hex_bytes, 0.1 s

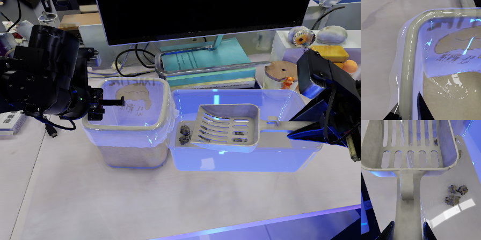R 182 288 261, -65 73 20, 25 -3 97, 21. L -192 341 374, 2 75 66, 100 0 -4, 10. Camera 473, -2 71 70, 100 2 0

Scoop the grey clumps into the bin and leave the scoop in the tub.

7D28FC7678027227DFFFF800800800800800800FFF
